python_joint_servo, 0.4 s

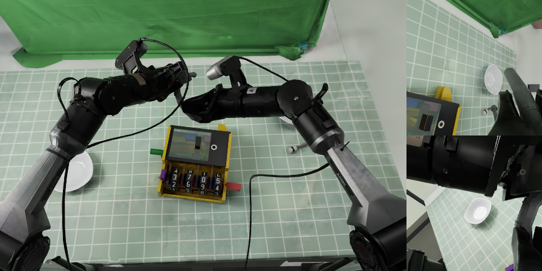R joints 23 94 -85 62 54 -40, 332 28 321, 21 87 -44, 74 -44 -51, 13. L joints -25 91 -90 -20 43 -36, 405 51 315, 60 -53 -60, 8 -70 71, 28. Camera -1 -1 860, 44 0 -90, 0 -100 0
right.servo_j([0.399, 1.638, -1.489, 1.083, 0.940, -0.701])
right.gripper.move(0.013)
left.servo_j([-0.432, 1.592, -1.579, -0.355, 0.755, -0.630])
left.gripper.move(0.028)

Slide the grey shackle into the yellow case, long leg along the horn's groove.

right.servo_j([0.398, 1.638, -1.491, 1.082, 0.941, -0.699])
right.gripper.move(0.000)
left.servo_j([-0.431, 1.594, -1.583, -0.357, 0.752, -0.626])
left.gripper.move(0.000)
